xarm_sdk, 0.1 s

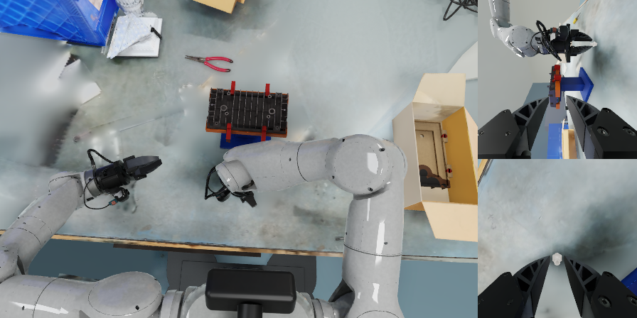R 321 20 33, 0 -1 -100, 80 60 0, 25. L 364 268 161, 40 -92 0, 0 0 -100, 40. Camera 99 18 1038, 31 2 -95, 5 -100 0
right.set_servo_cartesian([321.0, 19.8, 33.0, -179.8, 0.2, 127.2])
right.set_gripper_position(237)
left.set_servo_cartesian([364.5, 267.8, 161.4, -89.8, -0.3, -156.4])
left.set_gripper_position(378)

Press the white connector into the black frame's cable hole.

right.set_servo_cartesian([321.2, 19.7, 26.5, -179.8, 0.2, 127.3])
right.set_gripper_position(214)
left.set_servo_cartesian([364.6, 267.9, 161.6, -89.8, -0.3, -156.4])
left.set_gripper_position(380)
